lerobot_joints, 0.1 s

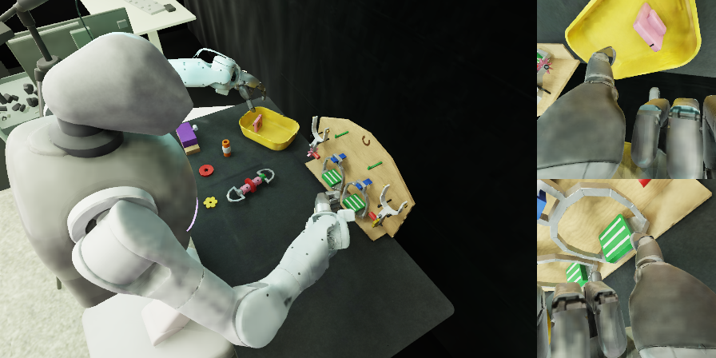R joints 44 -35 46 69 118 -38 2, 604 -183 75, 96 1 -27, 1 -100 0, 66, tips -58 -58 202, -56 -137 201, -27 -79 96, -7 -82 91, 12 -87 82. L joints 67 -59 23 76 -87 17 -27, 574 371 134, 10 -17 -98, 82 57 -1, 73, tips -60 54 197, -60 141 197, -26 79 97, -7 82 92, 11 86 82. Camera 86 -554 926, 32 54 -78, 86 -51 0
{"right_j1.pos": 43.9, "right_j2.pos": -35.4, "right_j3.pos": 45.8, "right_j4.pos": 68.7, "right_j5.pos": 117.8, "right_j6.pos": -37.5, "right_j7.pos": 2.4, "right_grip.pos": 70, "right_thumb_x.pos": -58.2, "right_thumb_y.pos": -58.4, "right_thumb_z.pos": 201.7, "right_index_x.pos": -55.6, "right_index_y.pos": -136.9, "right_index_z.pos": 201.3, "right_middle_x.pos": -27.1, "right_middle_y.pos": -78.7, "right_middle_z.pos": 95.9, "right_ring_x.pos": -6.7, "right_ring_y.pos": -81.8, "right_ring_z.pos": 91.4, "right_little_x.pos": 12.4, "right_little_y.pos": -87.0, "right_little_z.pos": 82.2, "left_j1.pos": 66.5, "left_j2.pos": -58.6, "left_j3.pos": 23.4, "left_j4.pos": 75.7, "left_j5.pos": -86.8, "left_j6.pos": 17.1, "left_j7.pos": -27.1, "left_grip.pos": 76, "left_thumb_x.pos": -59.9, "left_thumb_y.pos": 53.8, "left_thumb_z.pos": 196.9, "left_index_x.pos": -60.5, "left_index_y.pos": 141.0, "left_index_z.pos": 197.4, "left_middle_x.pos": -26.5, "left_middle_y.pos": 78.7, "left_middle_z.pos": 96.6, "left_ring_x.pos": -7.0, "left_ring_y.pos": 81.6, "left_ring_z.pos": 91.8, "left_little_x.pos": 11.4, "left_little_y.pos": 86.0, "left_little_z.pos": 82.2}

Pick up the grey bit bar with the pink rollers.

{"right_j1.pos": 40.2, "right_j2.pos": -40.6, "right_j3.pos": 48.3, "right_j4.pos": 80.0, "right_j5.pos": 123.2, "right_j6.pos": -35.2, "right_j7.pos": 8.8, "right_grip.pos": 72, "right_thumb_x.pos": -58.2, "right_thumb_y.pos": -58.5, "right_thumb_z.pos": 201.7, "right_index_x.pos": -55.5, "right_index_y.pos": -136.5, "right_index_z.pos": 201.3, "right_middle_x.pos": -27.1, "right_middle_y.pos": -78.7, "right_middle_z.pos": 95.9, "right_ring_x.pos": -6.7, "right_ring_y.pos": -81.8, "right_ring_z.pos": 91.4, "right_little_x.pos": 12.4, "right_little_y.pos": -87.0, "right_little_z.pos": 82.2, "left_j1.pos": 66.5, "left_j2.pos": -58.6, "left_j3.pos": 23.4, "left_j4.pos": 75.7, "left_j5.pos": -86.8, "left_j6.pos": 17.1, "left_j7.pos": -27.1, "left_grip.pos": 78, "left_thumb_x.pos": -59.6, "left_thumb_y.pos": 54.5, "left_thumb_z.pos": 197.0, "left_index_x.pos": -60.3, "left_index_y.pos": 140.6, "left_index_z.pos": 197.4, "left_middle_x.pos": -26.4, "left_middle_y.pos": 78.6, "left_middle_z.pos": 96.7, "left_ring_x.pos": -7.0, "left_ring_y.pos": 81.6, "left_ring_z.pos": 91.8, "left_little_x.pos": 11.3, "left_little_y.pos": 86.1, "left_little_z.pos": 82.1}
